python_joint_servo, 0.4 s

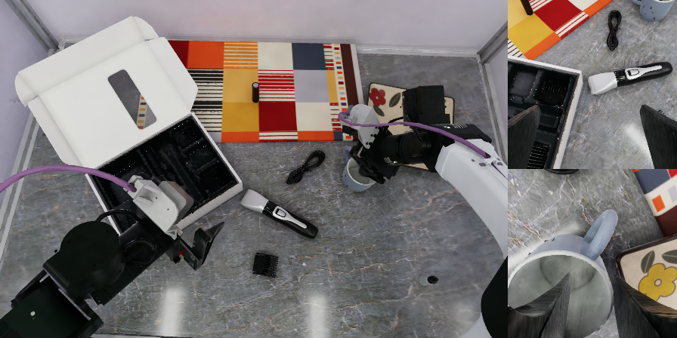R joints 4 113 80 -38 -24 -51, 412 -223 46, 26 44 -86, 86 -50 0, 35. L joints -36 52 39 -6 3 1, 260 103 214, 73 -61 -32, -64 -77 0, 86. Camera 129 8 757, 35 2 -94, 4 -100 0
right.servo_j([0.076, 1.972, 1.399, -0.667, -0.422, -0.884])
right.gripper.move(0.035)
left.servo_j([-0.634, 0.901, 0.679, -0.098, 0.059, 0.018])
left.gripper.move(0.086)

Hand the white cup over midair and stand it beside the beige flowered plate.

right.servo_j([0.065, 1.968, 1.525, -0.788, -0.419, -0.895])
right.gripper.move(0.036)
left.servo_j([-0.634, 0.901, 0.677, -0.098, 0.059, 0.018])
